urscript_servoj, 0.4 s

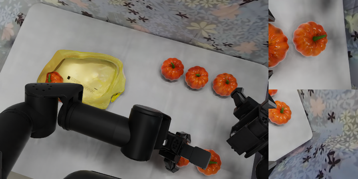R joints 10 -23 -3 -133 -75 53 -74, 400 -291 174, 64 -30 -71, -42 -91 0, 95. L joints -40 16 -87 -113 19 66 -20, 191 -145 38, -9 -49 -87, -98 18 0, 91. Camera 157 16 850, 25 8 -97, 29 -96 0
servoj([0.1669, -0.3939, -0.0449, -2.3263, -1.3122, 0.9219, -1.2984]) # right
rq_move(27) # right
servoj([-0.6920, 0.2850, -1.5266, -1.9790, 0.3271, 1.1595, -0.3523]) # left
rq_move(38) # left

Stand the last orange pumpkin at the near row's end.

rq_move(26) # right
servoj([-0.7006, 0.2843, -1.5075, -2.0199, 0.3406, 1.2064, -0.3565]) # left
rq_move(24) # left
